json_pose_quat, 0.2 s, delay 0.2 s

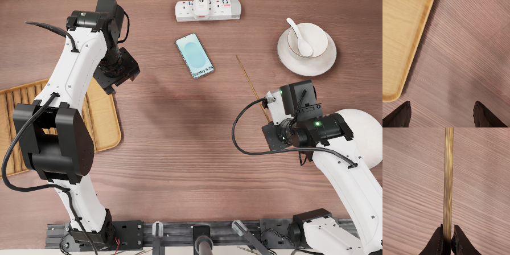R 248 -187 108, 29 9 -95, 36 -93 2, 5. L 381 205 114, -3 -1 -100, 63 -78 -1, 55. Camera 16 18 889, 30 1 -95, -1 -100 -1
{"right": {"position": [0.248, -0.187, 0.108], "rotation": [0.017, -0.971, -0.182, -0.154], "gripper": 0.005}, "left": {"position": [0.381, 0.205, 0.114], "rotation": [0.000, -0.943, -0.332, 0.014], "gripper": 0.055}}

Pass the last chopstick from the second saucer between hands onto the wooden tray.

{"right": {"position": [0.273, -0.117, 0.108], "rotation": [0.057, -0.914, -0.369, -0.158], "gripper": 0.000}, "left": {"position": [0.390, 0.152, 0.136], "rotation": [-0.001, -0.901, -0.434, 0.002], "gripper": 0.069}}
